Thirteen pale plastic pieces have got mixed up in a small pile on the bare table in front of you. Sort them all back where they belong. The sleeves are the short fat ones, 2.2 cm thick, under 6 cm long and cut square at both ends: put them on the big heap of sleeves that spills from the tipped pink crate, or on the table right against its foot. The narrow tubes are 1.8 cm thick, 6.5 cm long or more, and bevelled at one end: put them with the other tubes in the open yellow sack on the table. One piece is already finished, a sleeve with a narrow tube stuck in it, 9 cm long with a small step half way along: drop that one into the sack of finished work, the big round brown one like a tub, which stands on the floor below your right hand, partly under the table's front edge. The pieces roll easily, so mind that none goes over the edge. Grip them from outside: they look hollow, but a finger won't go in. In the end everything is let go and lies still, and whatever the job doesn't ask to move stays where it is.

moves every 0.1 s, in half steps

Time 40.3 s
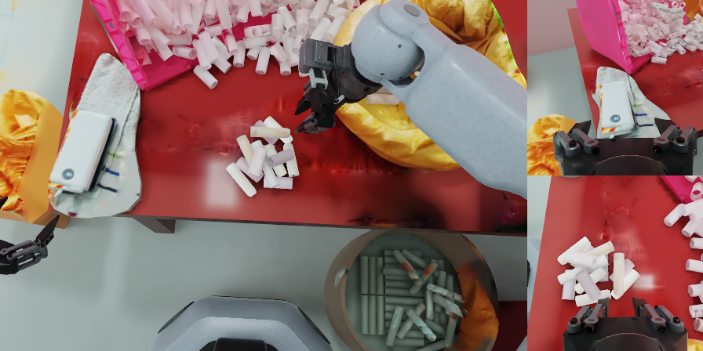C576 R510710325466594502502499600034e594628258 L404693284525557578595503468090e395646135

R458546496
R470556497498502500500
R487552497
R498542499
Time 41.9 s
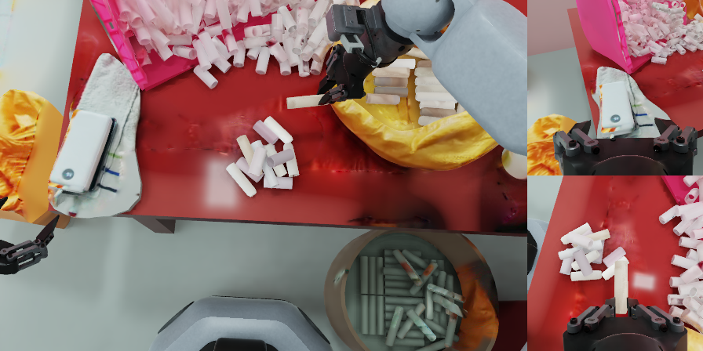C576 R521700332467594497487499599016e594616261 L404693284525557578595503468090e395646135

R503504497
hold
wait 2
R516504506500516500490
R531504515500532500490
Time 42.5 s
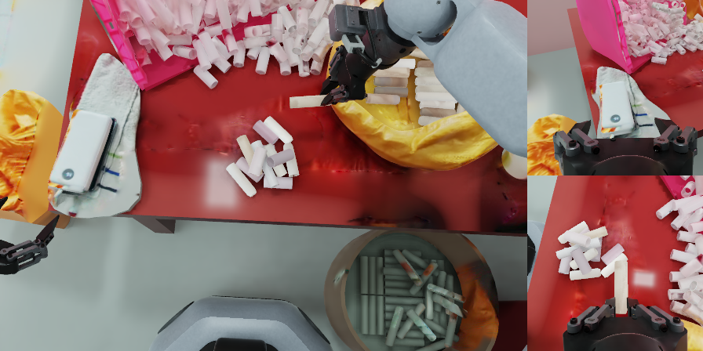C576 R524701333468595499495500600016e595617260 L404693284525557578595503468090e395646135

R539504517500538500490
R535502518500538502490
R535502516500536502490e521492478
R535502518500536500490e519492479
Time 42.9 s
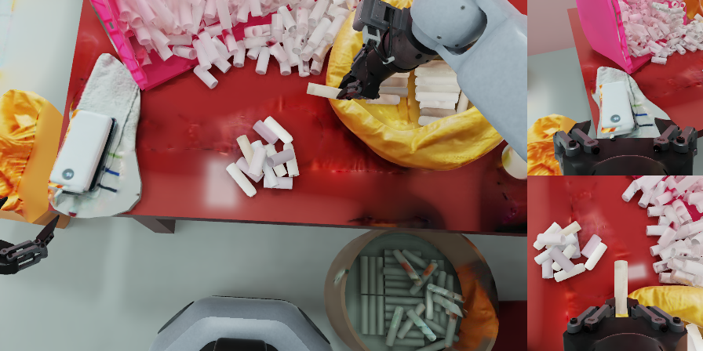C576 R531702337468595508523500597016e599616255 L404693284525557578595503468090e395646135

R539504517500536498490
R537504516500538502490
R537502518500538502490
R552504518501536494490
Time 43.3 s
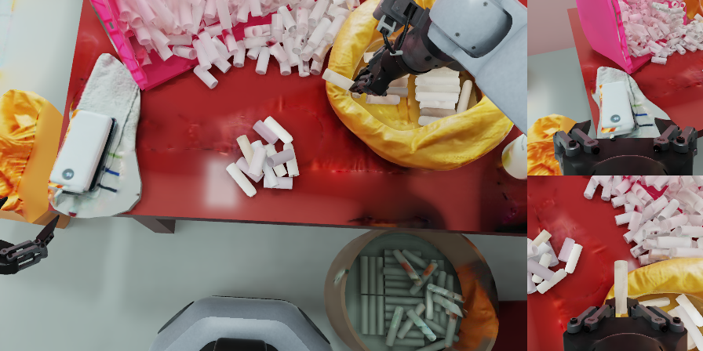C576 R538703341470594516550501587016e601606254 L404693284525557578595503468090e395646135

R549506517501536494490
R547506513499536496490
R545506514500536498490
R545506514500536498490
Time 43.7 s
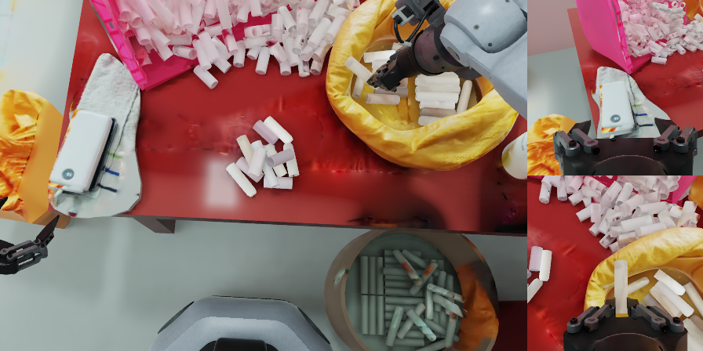C576 R548704345477594524574501567016e600594254 L404693284525557578595503468090e395646135

R541508515500536498490e487464505
R541510517500536498490e487472507
R539514515500536498490
R539516515500538498490
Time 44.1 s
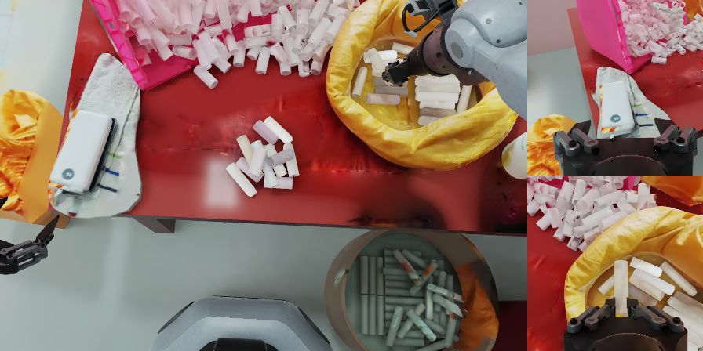C576 R555706348485594529588500547016e598590255 L404693284525557578595503468090e395646135

R532522513500538500490
R531522515500536500490e488498511
R530532513500534500490e482494519
R537536516500530498490
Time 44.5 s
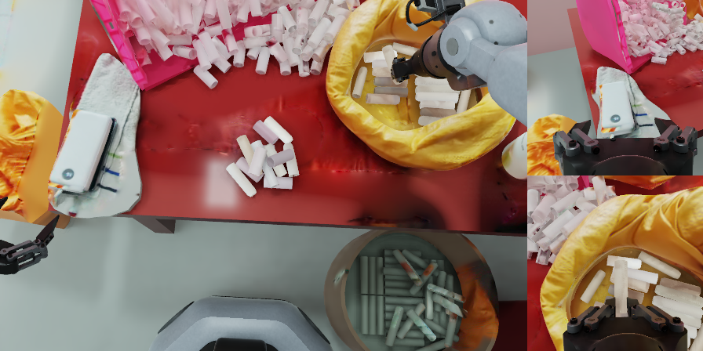C576 R561712351492594532597500523016e596591257 L404693284525557578595503468090e395646135

R535548510500516498490
R531552511
R517532504498502500514e479498522
R509512502500502500509e478480518
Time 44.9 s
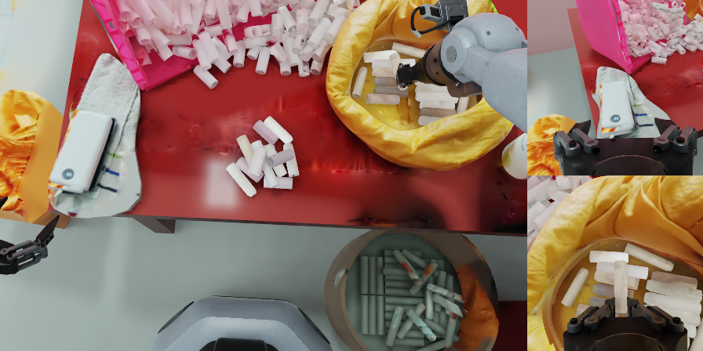C576 R565720352494595532598500518020e594593260 L404693284525557578595503468090e395646135

R503474503501500498507
R499456494
R476438485500504500500
R457434469500508500500e502442481
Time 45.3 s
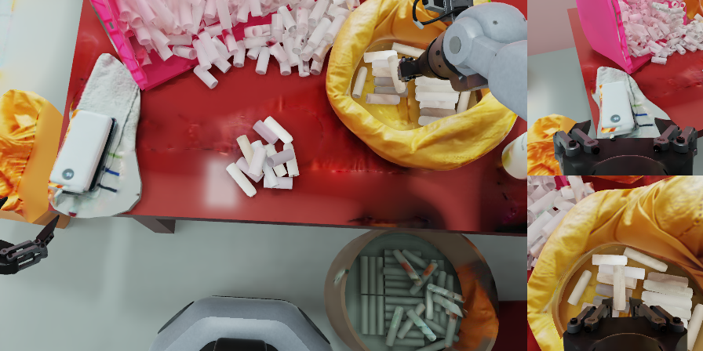C576 R563711350496595532599499515024e594587259 L404693284525557578595503468090e395646135

R439440463500518502507e494442485
R445450460502526500507
R442456457500528500506
R438454458500530502500
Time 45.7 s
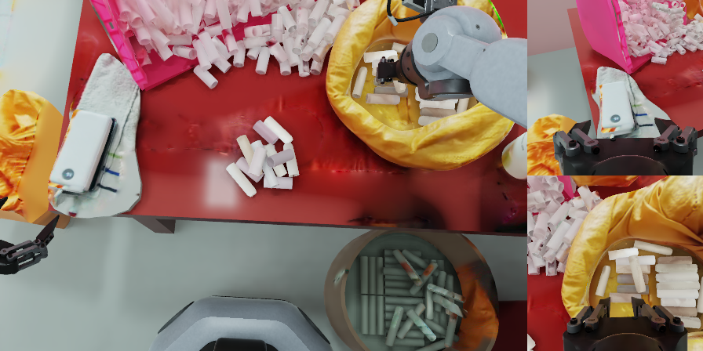C576 R553700342503594533600500494031e593578256 L404693284525557578595503468090e395646135

R459470477500516500500
R484490492
Re507506496
Re507506496
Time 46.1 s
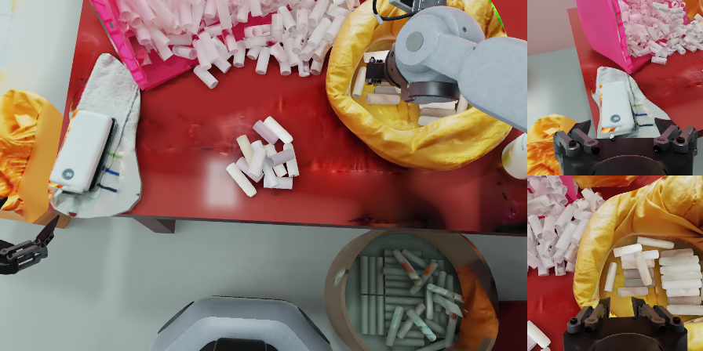C576 R549698340504594533599499490032e592576256 L404693284525557578595503468090e395646135

hold
hold
hold
R490502500502500500500e500504502
R465508498505498497500e493514514
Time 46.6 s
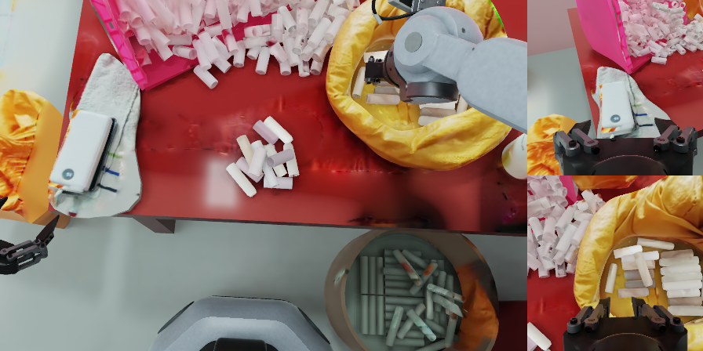C576 R548698341505594534599499489032e592578257 L404693284525557578595503468090e395646135

R430520491507498494500e483530531
R396526478509498494500e472544544
R371528460509500494500e465558552
R354526435505504497500e458572556
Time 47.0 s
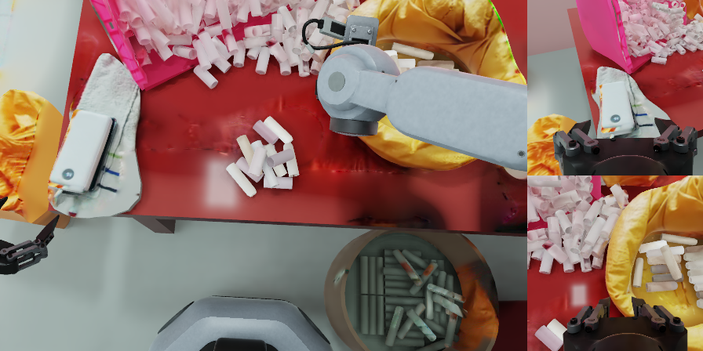C576 R528702336512591541599493487032e586587265 L404693284525557578595503468090e395646135

R348522412503508503500e455580552
R354514394499510506500e456584546
R371506377496512509500e454588538
R388500373492514510500e458582529
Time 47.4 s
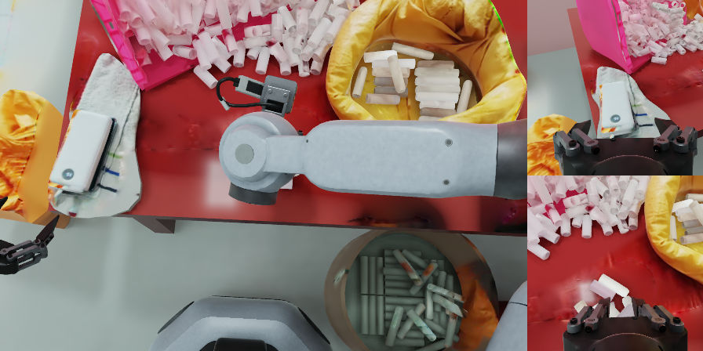C576 R502704315513591539597496476032e577603274 L404693284525557578595503468090e395646135

R413496381488514511500e462574522
R433494405488510511500e472558513
R463496441493506506500e483536506
R484498475e491516504
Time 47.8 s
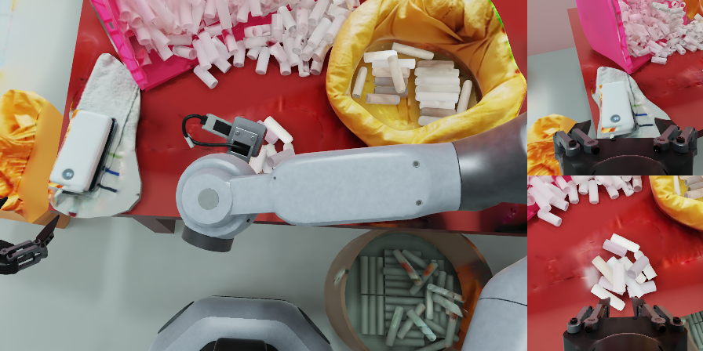C576 R491704299511594533595499470032e572613277 L404693284525557578595503468090e395646135

R494498493
hold
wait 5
R504516517
R511530536500502500500
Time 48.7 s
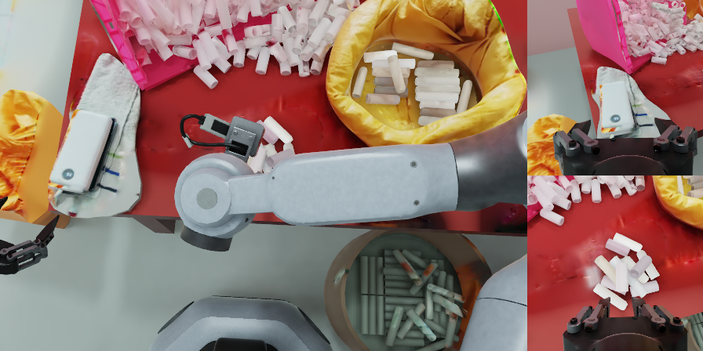C576 R490705300510594533595500470032e572615277 L404693284525557578595503468090e395646135

R516548539
R514556534e496508501
R510552516e493504504
R508540506
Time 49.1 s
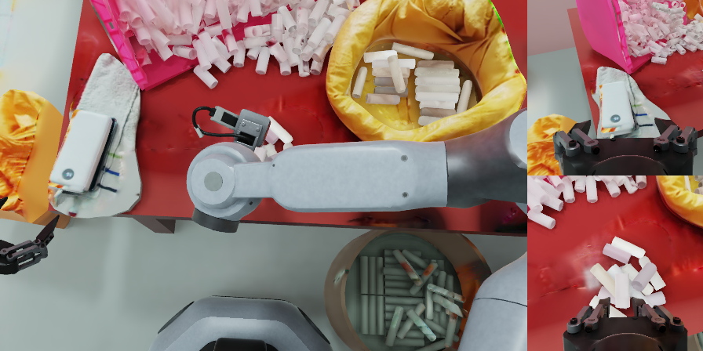C576 R492715306511594533595500469032e571617277 L404693284525557578595503468090e395646135

R504524501500500500469
R504510499500502500469
R502502501500502500480
R502502500500500498480
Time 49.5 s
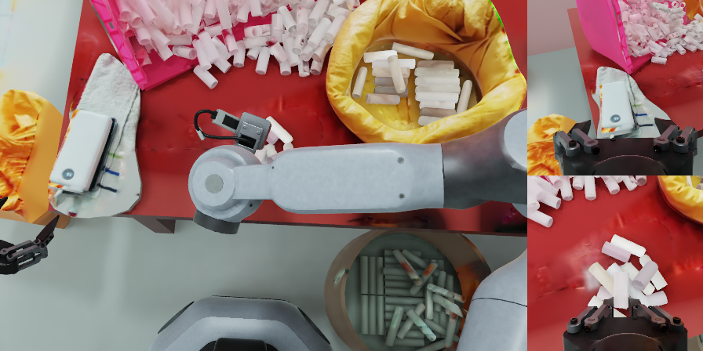C576 R492716306511594533595500468021e571617277 L404693284525557578595503468090e395646135

R503470505500500498480
R504440509
R511424543516492498490
R521428567527486493490
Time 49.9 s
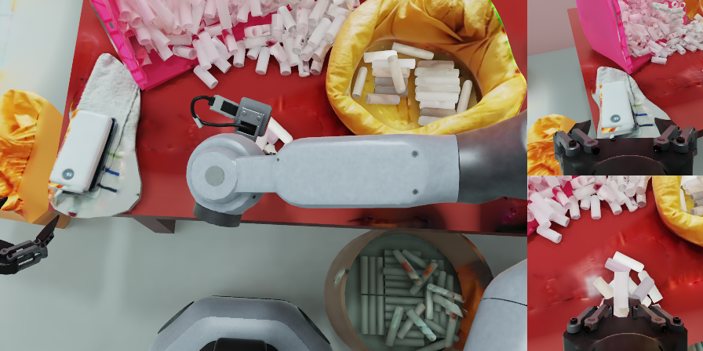C576 R494705311512591540596500472021e573612277 L404693284525557578595503468090e395646135

R516460539517492494490
R504488509e499476502
Re497486503
hold
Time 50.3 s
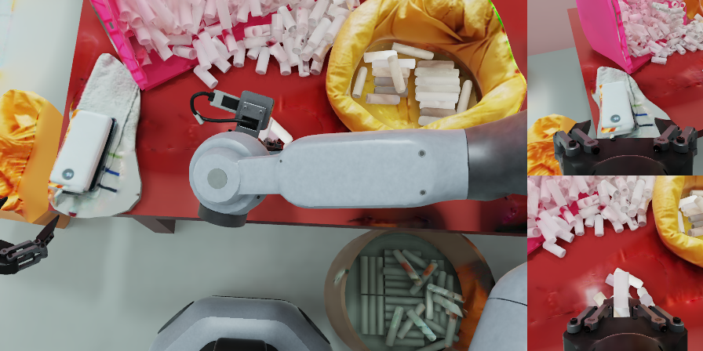C576 R495702315512589544597499474021e573607277 L404693284525557578595503468090e395646135

hold
hold
R492504525500484500490
R483508547500466500490
R490510560500464500490
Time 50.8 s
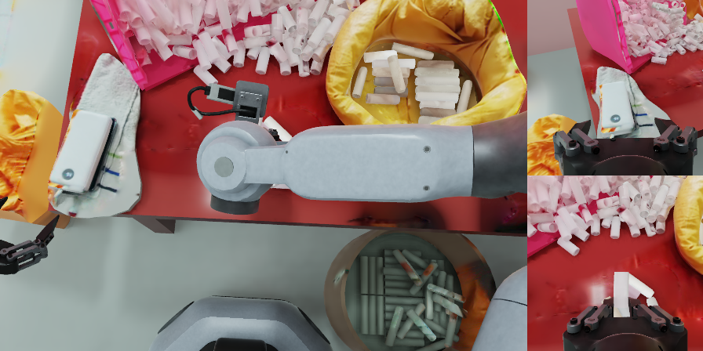C576 R492703320504589545600500491021e574606276 L404693284525557578595503468090e395646135

R490510560500466500490
R491510562502466500490
R490508560502466500490
R492510560500466498490
